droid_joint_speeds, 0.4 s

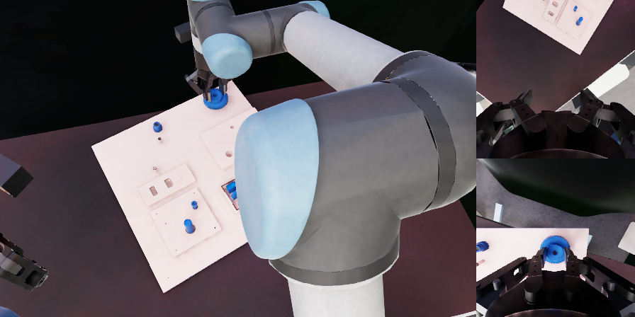R joints -177 -48 76 -118 -90 -15, 722 -79 51, 0 0 -100, 31 -95 0, 31. L joints -204 -116 117 -89 -91 19, 328 248 289, -3 0 -100, -68 -74 2, 85. Camera 154 2 753, 47 -11 -88, -23 -97 0

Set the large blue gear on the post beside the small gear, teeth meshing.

[0.47, -0.21, 0.21, 0.00, 0.00, 0.47, 1.00, 0.00, 0.00, 0.00, 0.00, 0.00, 0.00, 0.00]
